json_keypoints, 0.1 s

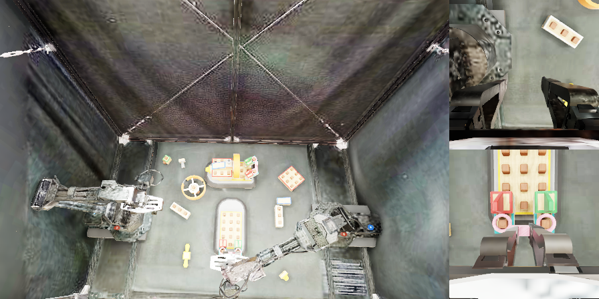R -148 0 126, 33 1 -94, -2 -100 -2, 13. L -2 335 200, 0 0 -100, 0 -100 0, 45. Camera -219 19 1228, 44 2 -90, 3 -100 0
{"right": {"points": [-188.1, -1.0, 238.7, -147.7, 16.8, 125.9, -148.2, -16.0, 125.3]}, "left": {"points": [-1.6, 334.7, 319.8, -1.6, 302.1, 199.8, -1.7, 367.1, 199.8]}}

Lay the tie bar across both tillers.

{"right": {"points": [-189.2, 0.2, 232.6, -148.6, 9.8, 119.7, -149.0, -10.2, 119.6]}, "left": {"points": [-1.5, 335.0, 319.8, -1.5, 302.0, 199.8, -1.5, 367.6, 199.7]}}
